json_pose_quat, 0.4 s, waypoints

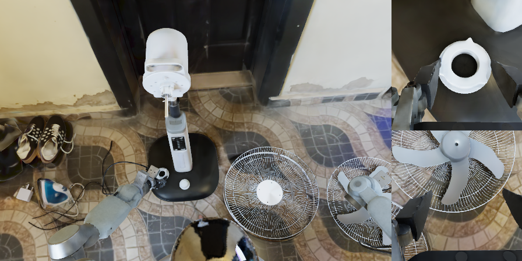R 292 -639 282, 5 -46 -89, -84 -50 21, 78. L 536 181 57, 53 -37 -76, -57 -82 0, 57. Camera 45 19 1564, 43 -1 -91, -7 -100 -2
{"right": {"position": [0.292, -0.639, 0.282], "rotation": [0.196, 0.854, -0.462, 0.136], "gripper": 0.078}, "left": {"position": [0.536, 0.181, 0.057], "rotation": [0.104, 0.896, -0.281, 0.327], "gripper": 0.057}}

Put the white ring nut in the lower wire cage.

{"right": {"rotation": [0.196, 0.854, -0.462, 0.135]}, "left": {"position": [0.522, 0.193, 0.097], "rotation": [0.104, 0.896, -0.280, 0.328], "gripper": 0.016}}
